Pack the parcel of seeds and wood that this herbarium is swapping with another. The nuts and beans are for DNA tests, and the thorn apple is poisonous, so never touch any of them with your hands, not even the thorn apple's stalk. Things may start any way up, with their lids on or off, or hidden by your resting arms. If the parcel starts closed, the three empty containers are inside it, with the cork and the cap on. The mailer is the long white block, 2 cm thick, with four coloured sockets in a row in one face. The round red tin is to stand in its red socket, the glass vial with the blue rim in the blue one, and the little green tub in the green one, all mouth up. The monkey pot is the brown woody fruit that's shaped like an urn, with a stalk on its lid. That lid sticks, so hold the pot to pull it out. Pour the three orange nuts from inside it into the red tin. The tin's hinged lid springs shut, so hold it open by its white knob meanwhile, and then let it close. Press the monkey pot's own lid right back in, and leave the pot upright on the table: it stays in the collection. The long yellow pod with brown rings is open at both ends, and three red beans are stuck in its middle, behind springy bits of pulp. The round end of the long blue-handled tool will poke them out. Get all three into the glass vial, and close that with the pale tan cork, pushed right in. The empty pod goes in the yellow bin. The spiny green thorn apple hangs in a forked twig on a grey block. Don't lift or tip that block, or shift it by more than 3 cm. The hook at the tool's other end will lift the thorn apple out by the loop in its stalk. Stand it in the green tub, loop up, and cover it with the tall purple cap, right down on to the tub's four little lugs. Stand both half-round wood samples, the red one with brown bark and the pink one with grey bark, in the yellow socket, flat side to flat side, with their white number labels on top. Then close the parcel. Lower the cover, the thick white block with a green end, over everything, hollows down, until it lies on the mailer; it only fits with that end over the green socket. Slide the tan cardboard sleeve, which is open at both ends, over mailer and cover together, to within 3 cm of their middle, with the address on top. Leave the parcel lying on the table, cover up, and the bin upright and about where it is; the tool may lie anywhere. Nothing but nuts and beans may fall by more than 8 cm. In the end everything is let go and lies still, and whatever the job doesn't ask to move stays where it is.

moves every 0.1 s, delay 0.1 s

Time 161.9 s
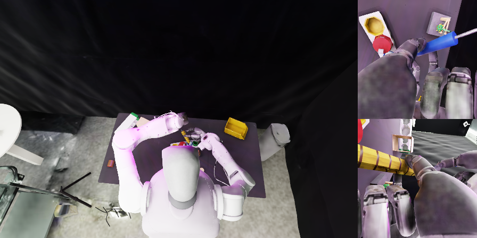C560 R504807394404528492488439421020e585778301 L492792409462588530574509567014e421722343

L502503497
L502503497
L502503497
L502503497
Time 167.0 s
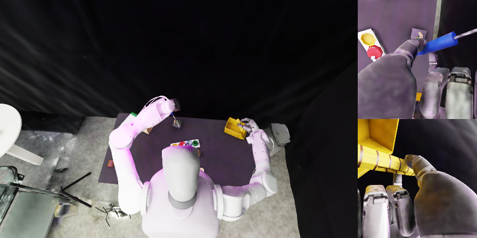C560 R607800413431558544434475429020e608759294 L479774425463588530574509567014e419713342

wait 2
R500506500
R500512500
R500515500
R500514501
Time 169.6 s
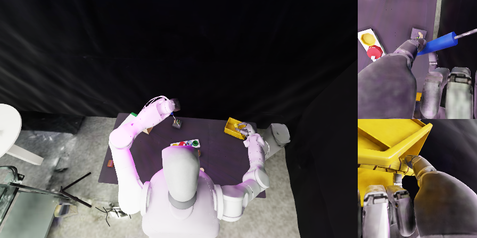C560 R607817414431558544434475429020e601764301 L479774425463588530574509567014e419713342

R500504500
R500502500
hold
hold
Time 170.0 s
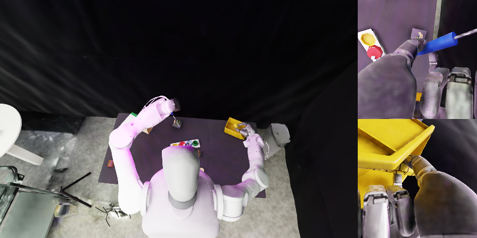C560 R607819414431558544434475429020e600764301 L479774425463588530574509567014e419713342

hold
R500500500500500500522
R500500500500500500522
R500500500500500500513
hold
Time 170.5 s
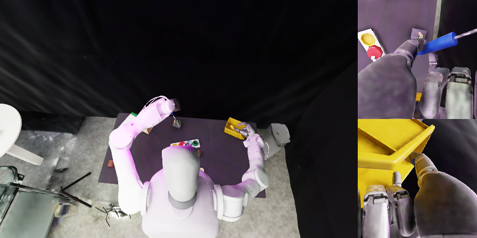C560 R607819414431558544434475429035e601764301 L479774425463588530574509567014e419713342

R500477500
R500453500
R503445499500500499500
R501447499500498499500
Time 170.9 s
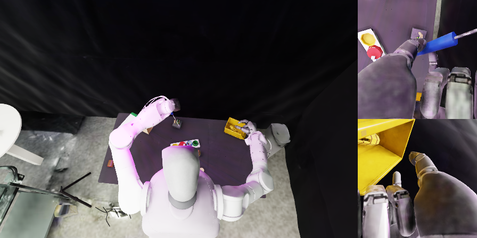C560 R606806414431558544434475429035e605761297 L479774425463588530574509567014e419713342

R501446499500493496500
R501446500501488493500
R502468500501493495500
R501492500
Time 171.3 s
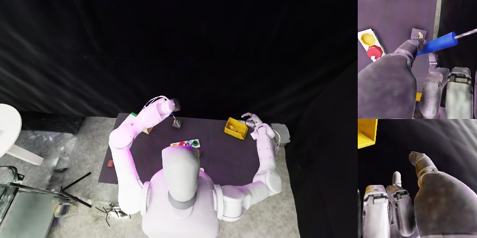C560 R606784414430562537441480422035e611753295 L479774425463588530574509567014e419713342

hold
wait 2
L494498502497495494490e495504499
L480492507491486481490e483511495
L467488511487479472490e475516492
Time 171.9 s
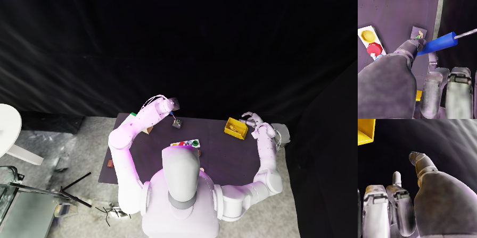C560 R607783414431562536441480422035e611752295 L476773426468592524570505571014e418714342

L470489510489483477490e480514493
L486496504495493491490e492507497
hold
hold
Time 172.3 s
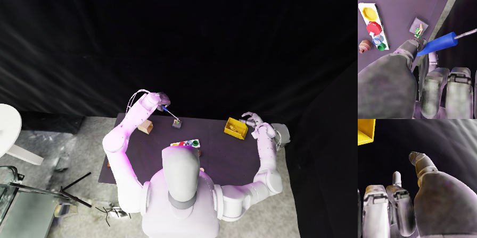C560 R607783414431562536441480422035e611752295 L467769429489599509556499583014e411718339

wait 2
L502500499e499501500
L505501498499501497490e500501500
L509502496498501495490e500502500
L513502494497501493490e501504500
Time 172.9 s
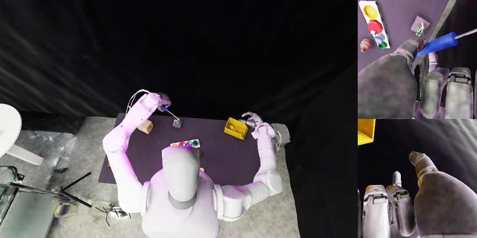C560 R607783414431562536441480422035e611752295 L469770428492599508557498582014e411719339

L518502492496501491490e501505501
L522502491495501489490e502506501
L525501490494501487490e503507502
L527500489493501485490e503508502
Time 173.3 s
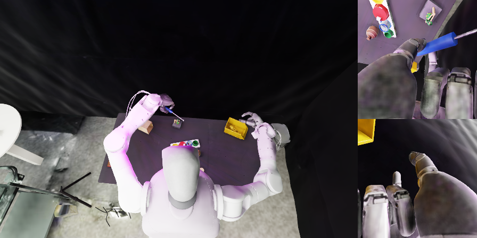C560 R607783414431562536441480422035e611752295 L477770424506600502558495581014e412721340

L530498488492501483490e504509501
L532495487491501481490e504510501
L532492487491500480490e504511501
L532490489491499479490e504512501
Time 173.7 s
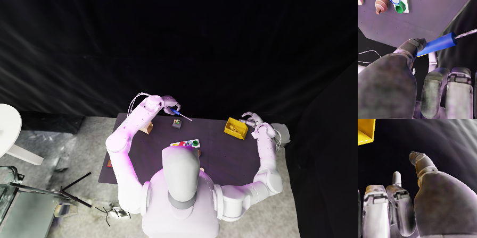C560 R607783414431562536441480422035e611752295 L490769419533594490556489582014e413725340

L531487490490499477490e505513501
L529483491489498476490e505513501
L526480494489497475490e504514500
L523478498488496474490e505515500
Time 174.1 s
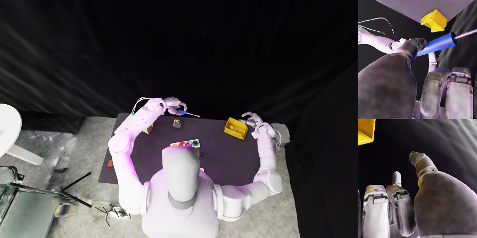C560 R607783414431562536441480422035e611752295 L503762416564574479549483585014e415730340

L519477501487495473490e505515500
L514476504487494473490e505515499
L509476508487492473490e504516498
L503477512486491473490e505517498
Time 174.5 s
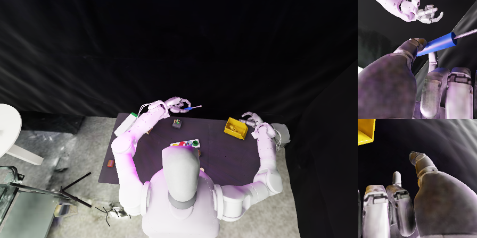C560 R607783414431562536441480422035e611752295 L510752417589538475534482592014e417736340

L497480516485490473490e505517497
L491484520484489473490e505516497
L486489523483488474490e506516497
L481494526483488475490e506517496
